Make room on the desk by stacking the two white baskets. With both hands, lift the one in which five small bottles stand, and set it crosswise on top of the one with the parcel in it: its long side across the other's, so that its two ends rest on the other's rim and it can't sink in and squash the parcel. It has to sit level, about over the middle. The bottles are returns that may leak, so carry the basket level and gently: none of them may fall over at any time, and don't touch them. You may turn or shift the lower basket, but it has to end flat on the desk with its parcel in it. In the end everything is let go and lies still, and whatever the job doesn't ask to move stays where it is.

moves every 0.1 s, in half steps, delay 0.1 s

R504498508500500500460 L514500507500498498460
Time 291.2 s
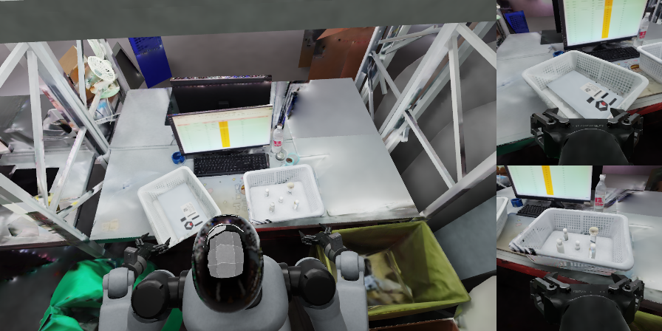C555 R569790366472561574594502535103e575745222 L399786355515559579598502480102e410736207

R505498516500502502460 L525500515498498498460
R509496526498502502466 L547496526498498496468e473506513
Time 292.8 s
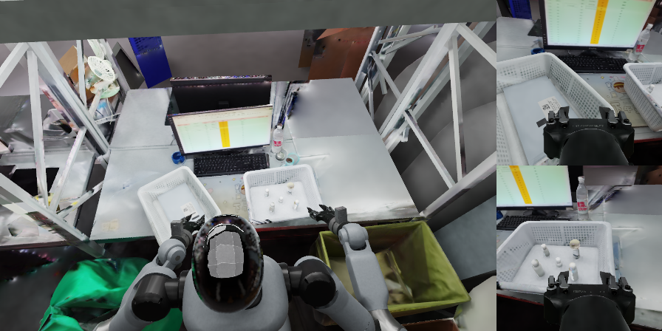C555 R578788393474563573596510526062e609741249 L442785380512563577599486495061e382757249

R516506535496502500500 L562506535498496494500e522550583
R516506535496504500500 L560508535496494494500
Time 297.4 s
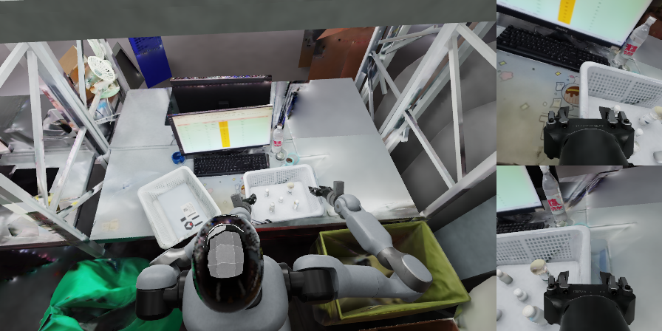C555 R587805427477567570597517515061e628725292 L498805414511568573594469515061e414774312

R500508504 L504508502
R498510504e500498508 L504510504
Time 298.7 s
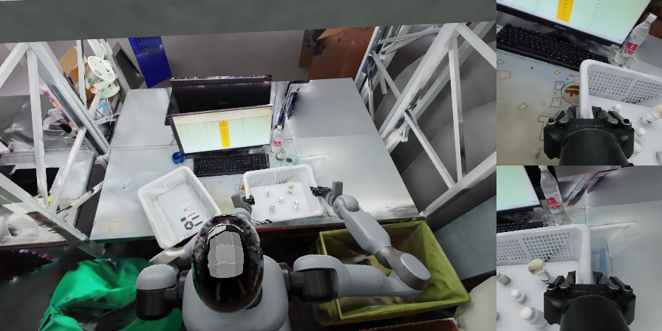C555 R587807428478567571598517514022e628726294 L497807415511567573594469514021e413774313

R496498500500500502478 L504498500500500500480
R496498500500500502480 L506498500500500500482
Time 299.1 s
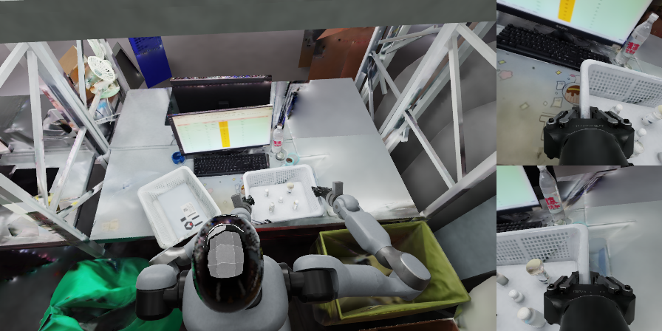C555 R588807428478568571598517514022e628726294 L498807415511568573594469515020e413774314

R496490500 L504488500
R496480500 L504478500
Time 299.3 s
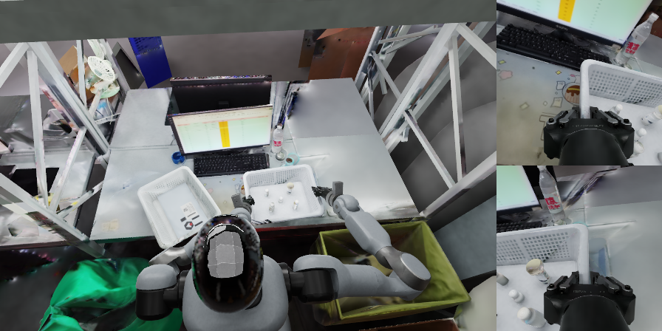C555 R588807428479568570598517513022e628725294 L497807415510568573594470515020e414774314

R496456500 L504454502
R494434502 L504434504
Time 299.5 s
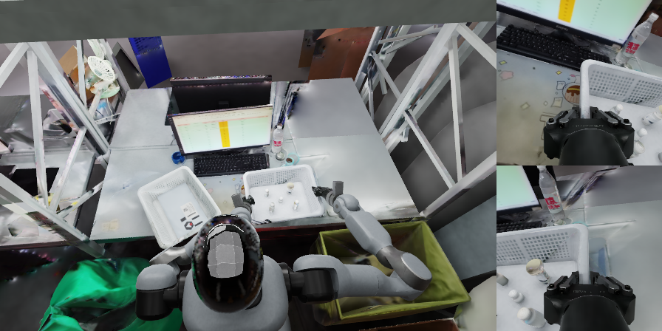C555 R588804428478568570598517513022e629723293 L497804414510568572594470515020e414773315

R496420504 L504418504
R494420504 L504416502
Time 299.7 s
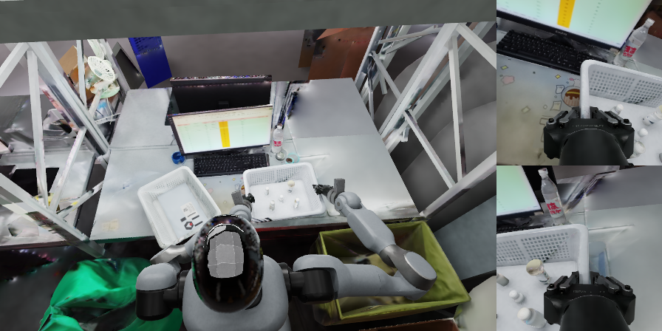C555 R588796428478568570598517513021e630718293 L497797415510568572594470515020e415773317

R496436504 L504430502
R496450502 L506446502
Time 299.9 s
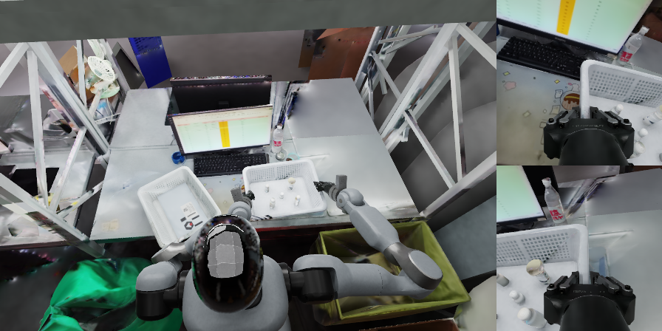C555 R587790428478568570598517513021e631713293 L497790415510568573594470515020e417772319

R496476500e504472502 L506470500
R496490502 L506484502e494494510
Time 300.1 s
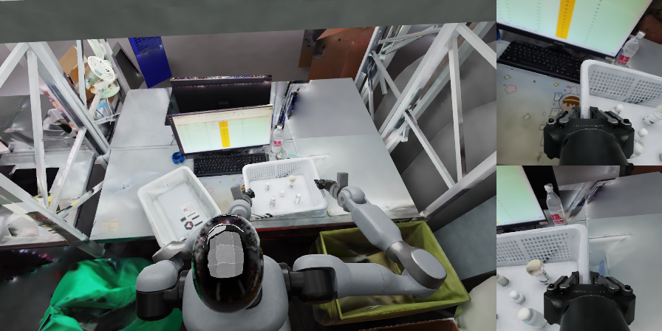C555 R588787428478568570598517513021e632711293 L497788415510568573594470515020e417772320

R496498500 L504492502e492494506
R496498500 L504492502
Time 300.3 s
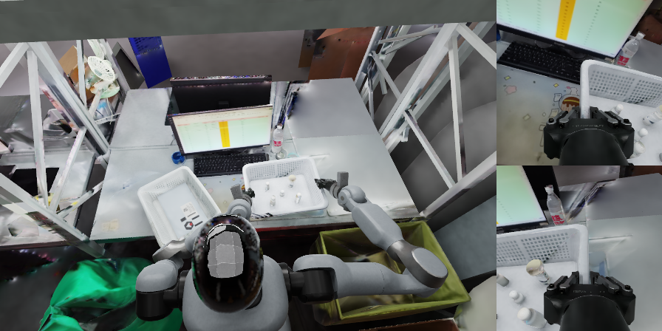C555 R587787428478568571598517513021e632710294 L497788415510568573594470515020e417771320

L504492500
L504492500
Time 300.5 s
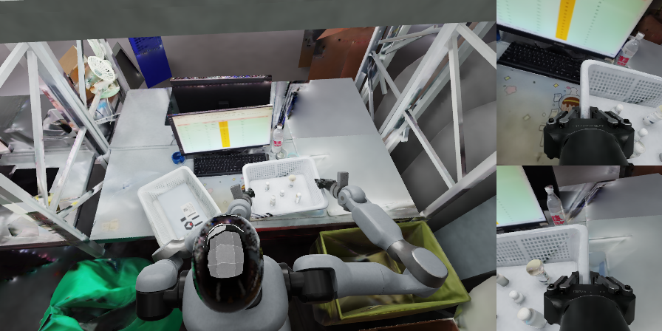C555 R588787428479568571598517513021e632710294 L497788415510568573594470515020e417771321

L504494500
L504494500
R496490500 L504486500
R494482500 L502478502
R486472501 L494466502
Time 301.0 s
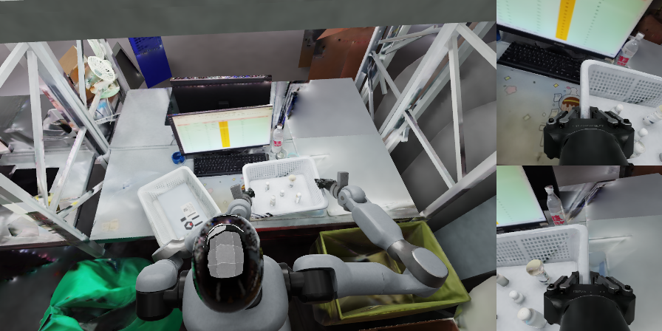C555 R587786428479568570598517513021e632709294 L497786415510568572594470515020e417771321

R480464501 L488458503e481484519
R464460502 L472454505e467480518
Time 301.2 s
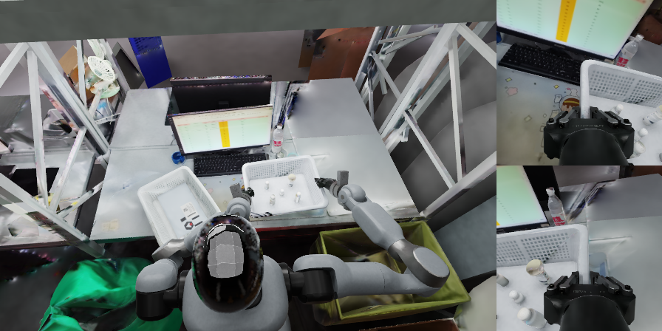C555 R586783428479568570598517513021e632708294 L496784415510569572594470515020e415770322

R452458504 L460454504
R436466505 L444460503
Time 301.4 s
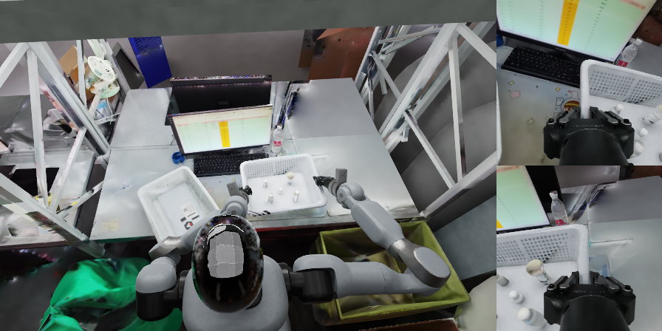C555 R582779428479568570598517513021e632709294 L492780415510568572594470515020e412768323

R426470505 L436464505
R426474505e491536522 L436468507e434476493
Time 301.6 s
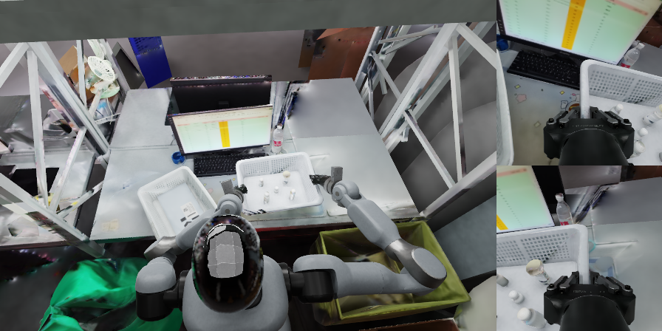C555 R575776429479568570598517513021e631714296 L485777415510568572594470515020e407767323

R426484503e491532528 L434478505e428472489
R422488504 L430484505
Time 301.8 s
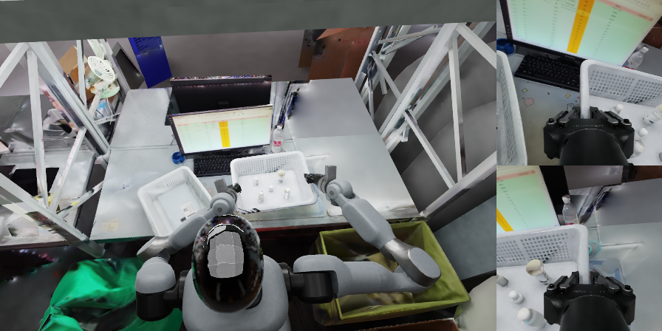C555 R569775429479568570598517513021e630718298 L479776415511568572594470515020e400764321

R422494502 L432488503
R424496500 L434490503
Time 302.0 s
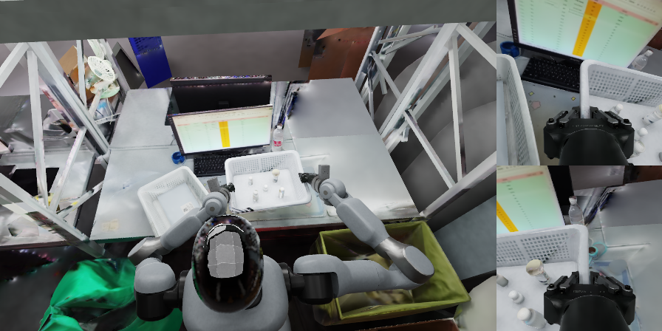C555 R562774429479568571598517513021e628723301 L472775416510568572594470515020e394762319

R424498500e484528537 L434492503e427462471
R422498504500494502490e484520543 L432492499e427458471
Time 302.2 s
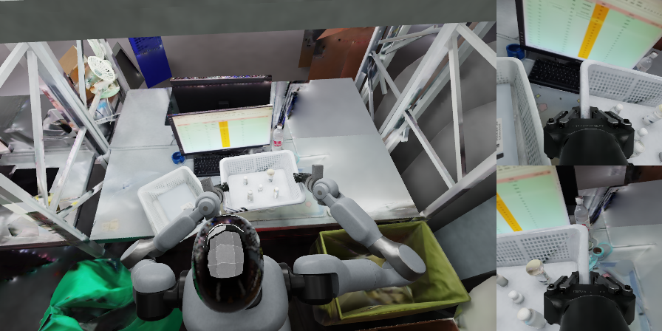C555 R555775429479568570598517513021e626727305 L465776416511568572594470515020e387759316

R424494506502492502490 L432490495502496498490
R424496506500492502490 L434492491502494498490
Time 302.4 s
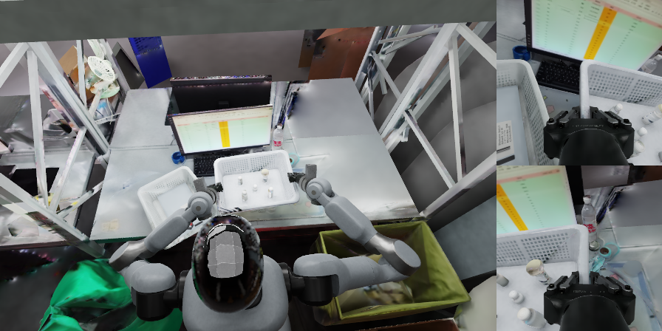C555 R548774430477567570597517515021e624730309 L458775415510568573594470515020e381756312

R424500506500494500490 L434494491502492498490
R422498508500492502490e476514551 L434492491502492500490
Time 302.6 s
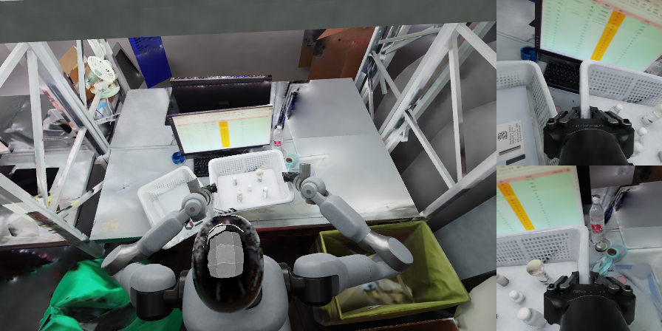C555 R541774431476568570597517517021e621733313 L451775414509568573594469517020e376753308

R422500508500492502490e480502553 L434492489502492500490e450462462
R424498508500490500490 L437492487502492498490e452458460
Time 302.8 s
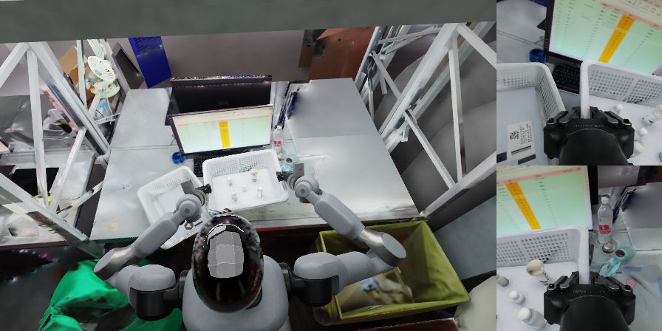C555 R534774432474567569597517520021e619735318 L445775413506568573593470520020e372750304

R422500508500490500490 L437492485502492500490
R424500506500490502490 L439492483502492500490
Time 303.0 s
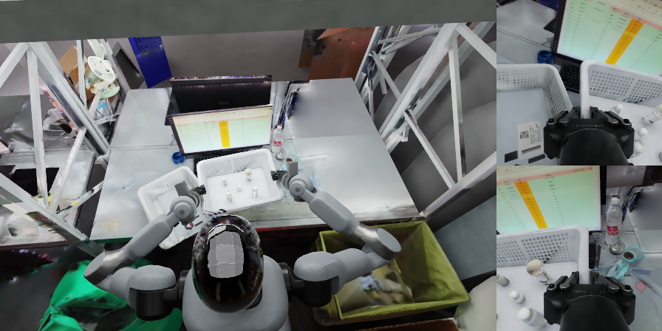C555 R527774433472567568596517523021e616737322 L438775411504568573593470523020e367746300

R426500507500490502490e474498551 L441492483502492498490
R426500507500490500490e476488553 L441492481502490498490
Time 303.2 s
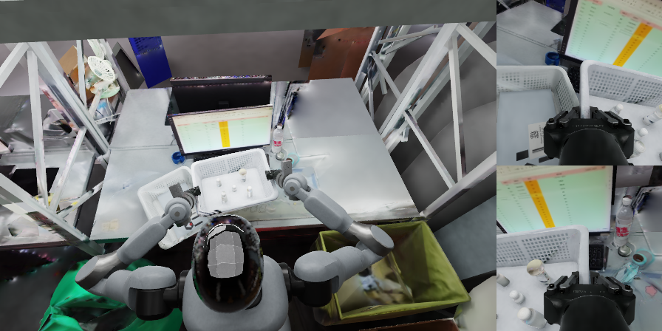C555 R520774433469567568595518526021e613737327 L432775409502568573592470526020e363742295

R426500507500490500490 L441492481502490500490
R424502506500490500490 L441492479502490500490
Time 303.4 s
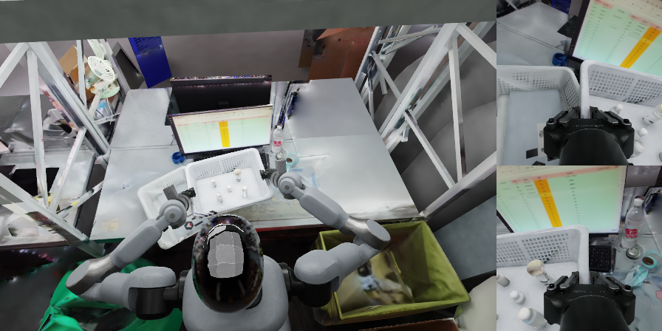C555 R513774434468567567594517529021e610737332 L426775407499568573591470529020e360738291

R424502504498488500490e466494550 L443492479502490500490
R424500504500488500490e470484553 L443490479502490500490
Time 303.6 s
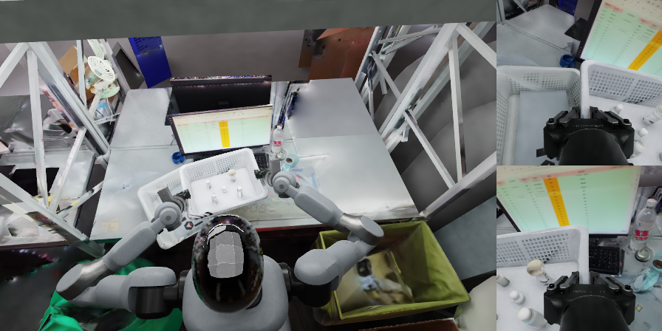C555 R506774435465567565593517532021e607737336 L420776404497568573590470532020e357732286

R424498504500490500490 L443490479502492498490
R422500502500490500490 L443490479502492500490
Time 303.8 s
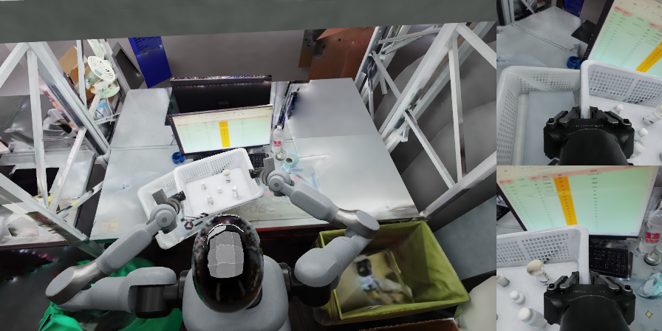C555 R498774435463567564592517535021e603737341 L414775402495568573588469535020e354725282

R424500502500488500490 L443490479502490500490e478416465
R426502501500488500490e466478546 L445492477502490500490e479394473
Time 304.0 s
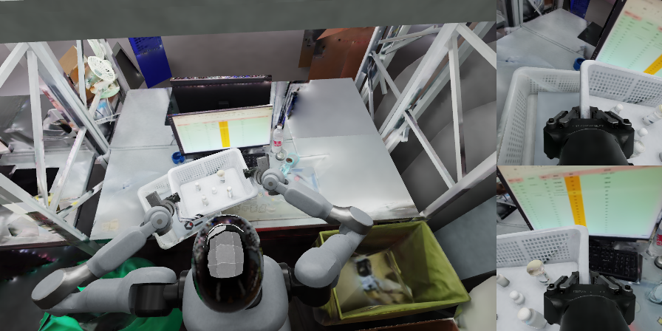C555 R491774436461567563591517538021e599737345 L408775399492568573587469538020e351715279

R424502500498490502490e468470549 L445490479502492500490
R424500500500490500490 L443488479502492502490
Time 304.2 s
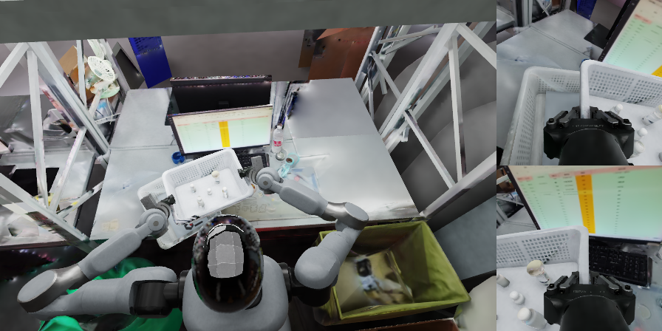C555 R485774436459567561589517541021e596735349 L402776396490569572585468541020e349700278

R422500498500490500490 L441488481504492504490
R422502494500490500490e456482542 L443492477502492502490
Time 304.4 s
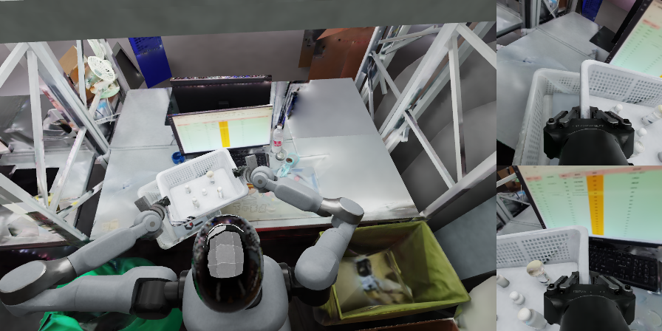C555 R477774436457567560588517544021e592734353 L396775394488568572584469544020e350683279

R424502494498490500490e458472542 L443494477502492502490
R424498496500490500490 L443490481504494502490
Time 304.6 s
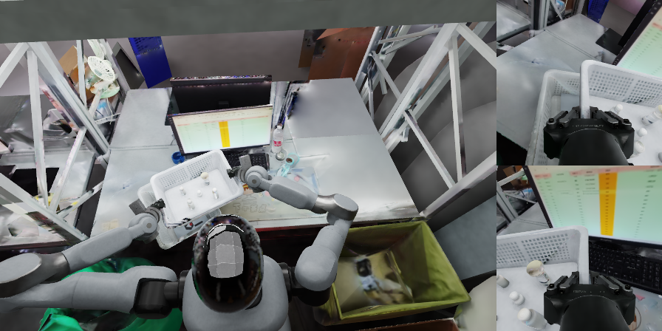C555 R470774436455567559587517546021e588732357 L391775391485568572583469547020e352672280

R424500494500490500490 L443492481502494502490
R422500492500490500490e450478536 L439490481502492502490
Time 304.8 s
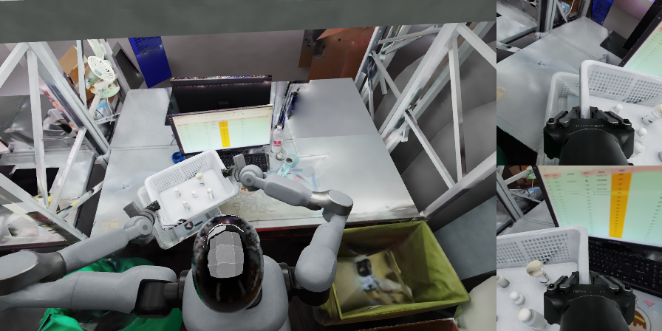C555 R463774435453567557585517549021e583731360 L385776388484568571582469548020e354665278

R422498492500492500490e450470538 L439490483502492500490
R426500491500492500490 L441492485502494500490
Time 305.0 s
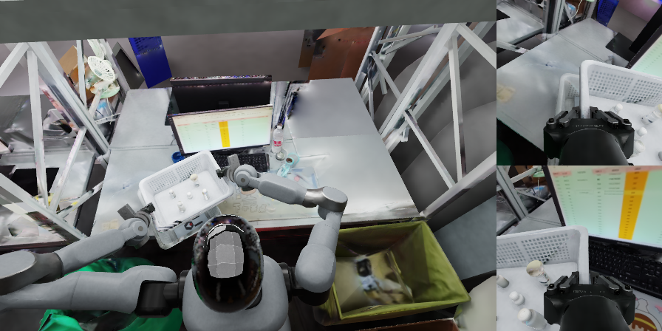C555 R456774435452567556584517551021e578729363 L379776386482569570580469551020e357660277

R436502491500494500490 L448494490
R458504492 L466494496504498502490
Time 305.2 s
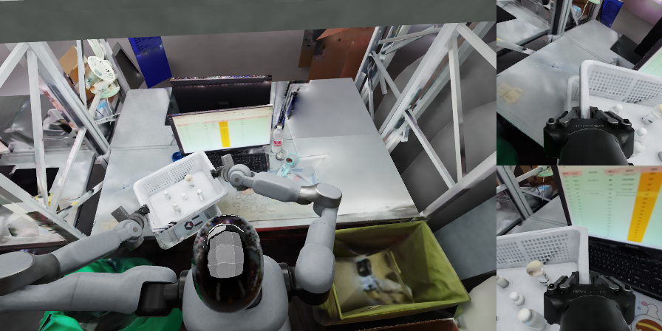C555 R450775434451568555583517553021e574728365 L374776384481569570579469552020e358657276

R466504494e479472519 L472494501
R466506494500496500490e481466519 L474496501504498502490
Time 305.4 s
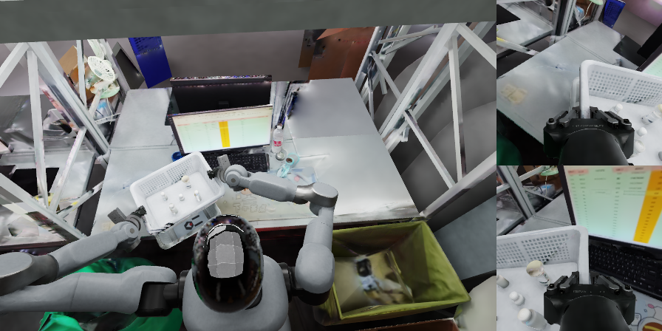C555 R448775434451568555583518553021e572726367 L372777383480569570579469553020e359656275

R466504494 L474496501
R478502495 L484494503
